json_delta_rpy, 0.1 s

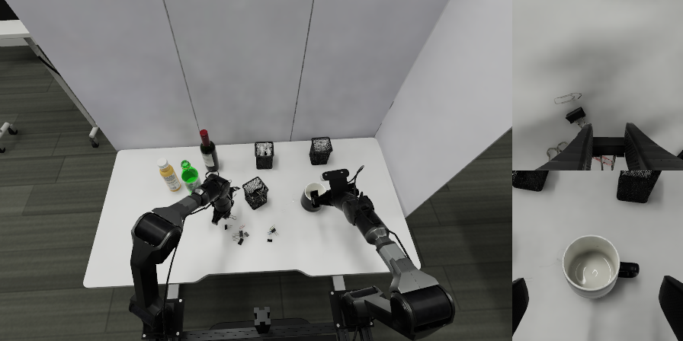R 334 -248 200, 64 12 -75, 18 -98 -1, 99. L 327 109 66, 1 0 -100, 91 -41 1, 23. Camera -95 -14 1040, 53 0 -85, -3 -100 -2

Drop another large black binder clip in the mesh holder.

{"right": {"grip": 1.00}, "left": {"position": {"x": 0.2, "y": -0.3, "z": -0.7}, "grip": 0.16}}
